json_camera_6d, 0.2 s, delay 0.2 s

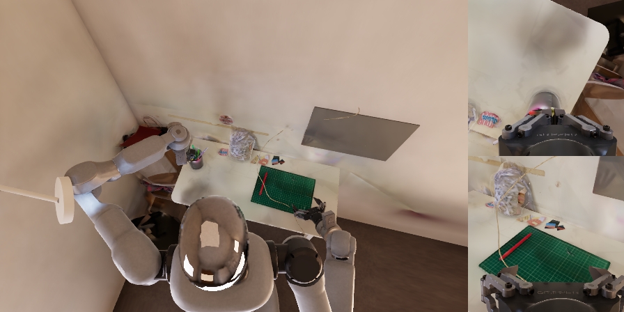R 310 201 1222, -23 -39 89, 96 -26 13, 102. L -218 24 1330, 3 33 94, -99 16 -3, 5. Camera 1330, -2 -49 -87
{"right": {"position": [0.310, 0.201, 1.222], "rotation": [-0.181, -0.884, -0.431, 0.956, -0.260, 0.133], "gripper": 0.102}, "left": {"position": [-0.218, 0.024, 1.330], "rotation": [0.159, 0.930, -0.331, -0.987, 0.158, -0.029], "gripper": 0.005}}

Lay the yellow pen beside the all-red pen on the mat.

{"right": {"position": [0.310, 0.201, 1.222], "rotation": [-0.181, -0.884, -0.431, 0.956, -0.260, 0.133], "gripper": 0.102}, "left": {"position": [-0.207, 0.010, 1.244], "rotation": [0.143, 0.938, -0.317, -0.989, 0.145, -0.015], "gripper": 0.000}}
